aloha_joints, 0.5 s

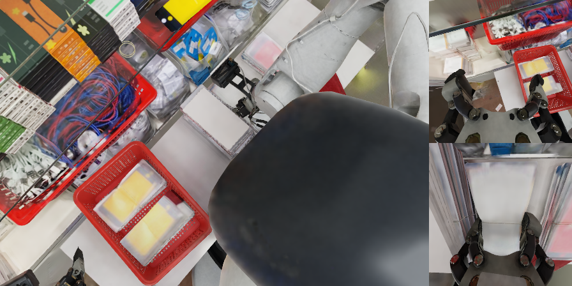R joints 17 -47 -65 -117 55 37 -17, 322 -247 18, 34 1 -94, 1 -100 0, 81. L joints 109 -79 -121 -134 51 -29 -60, 359 334 224, 79 -25 -56, -29 -96 1, 120. Camera 169 49 1100, 13 -14 -98, -74 -67 0
[1.903, -1.385, -2.110, -2.331, 0.883, -0.508, -1.050, 1.00, 0.300, -0.817, -1.131, -2.044, 0.960, 0.653, -0.291, 0.67]

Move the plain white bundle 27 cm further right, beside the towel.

[1.903, -1.385, -2.110, -2.331, 0.883, -0.508, -1.050, 1.00, 0.401, -0.777, -1.164, -2.113, 0.947, 0.674, -0.250, 0.33]
